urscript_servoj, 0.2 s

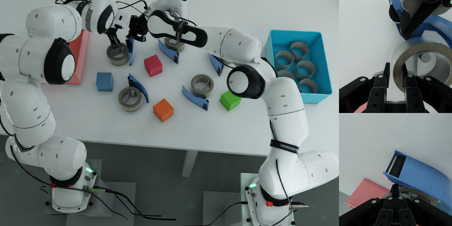R joints 18 64 40 -56 -1 137 89, 608 240 74, -3 65 -76, -85 -42 -32, 0. L joints -10 15 -4 -119 3 136 45, 580 309 44, 1 0 -100, -84 -55 -1, 22. Camera -246 -4 1195, 40 2 -92, 8 -100 1
servoj([0.3135, 1.1186, 0.7016, -0.9796, -0.0233, 2.3878, 1.5588]) # right
rq_move(254) # right
servoj([-0.1706, 0.2578, -0.0744, -2.0717, 0.0499, 2.3690, 0.7817]) # left
rq_move(192) # left

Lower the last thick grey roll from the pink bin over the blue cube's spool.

servoj([0.2769, 1.0466, 0.7051, -1.0465, -0.0207, 2.3695, 1.5780]) # right
rq_move(210) # right
servoj([-0.1680, 0.1709, -0.0771, -2.0378, 0.0370, 2.2457, 0.7925]) # left
rq_move(183) # left
